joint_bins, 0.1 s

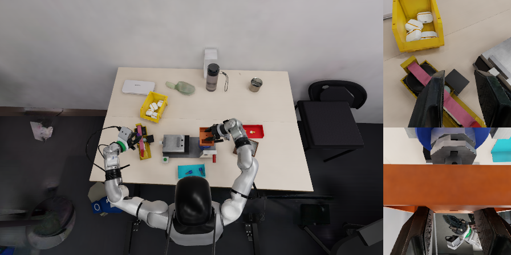R joints -114 -50 118 45 -96 2 -75, 359 -71 165, 2 71 -71, -100 4 1, 38. L joints -58 79 -26 30 -53 32 -56, 379 270 166, 68 -52 -52, -59 -81 4, 29. Camera 2 0 1058, 41 0 -91, -4 -100 -2

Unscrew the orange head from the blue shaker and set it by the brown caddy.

126 128 128 128 128 126 126 53 121 127 128 126 127 131 122 93
